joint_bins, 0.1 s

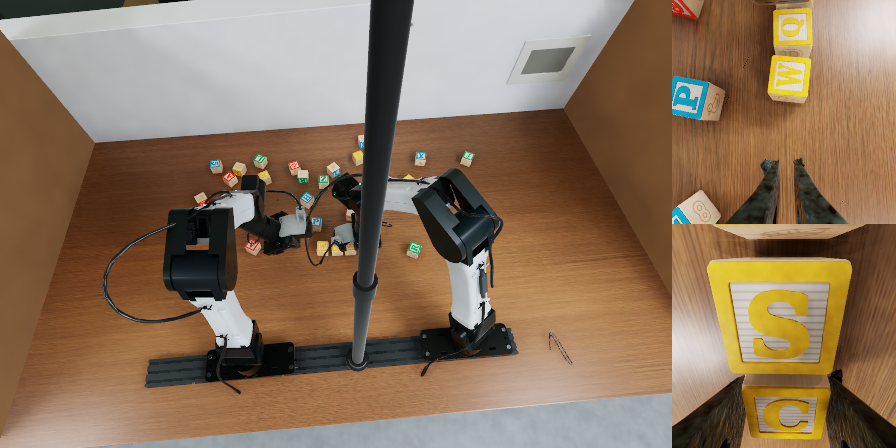R joints 35 114 70 -46 0 -55, 281 -49 24, -1 0 -100, 100 1 -1, 38. L joints -5 100 53 -39 32 85, 286 134 54, 2 -53 -85, -100 1 -3, 9. Camera -172 47 920, 51 -2 -86, -8 -100 -2

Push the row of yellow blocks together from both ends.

127 126 127 128 128 127 141 124 132 126 136 128 124 22
